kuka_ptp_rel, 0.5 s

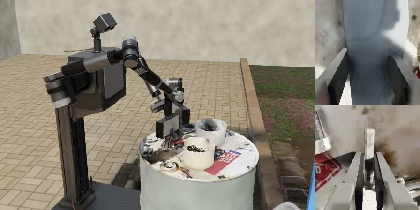R joints 20 97 -43 -80 124 53 84, 432 -102 19, 0 0 -100, -28 -96 0, 7. L joints -123 -101 144 -100 -25 126 -110, 438 95 20, 0 0 -100, 68 -73 0, 28. Camera 945 -1680 856, -32 88 -34, 94 34 0

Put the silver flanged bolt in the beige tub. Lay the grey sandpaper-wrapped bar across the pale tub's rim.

R: PTP_REL {A1 5.80, A2 -5.92, A3 6.97, A4 6.30, A5 3.68, A6 13.92, A7 -23.32}
R: GRIP(0.0)
L: PTP_REL {A1 -13.92, A2 -3.52, A3 -6.48, A4 5.42, A5 -9.39, A6 6.24, A7 -1.62}
L: GRIP(0.0)
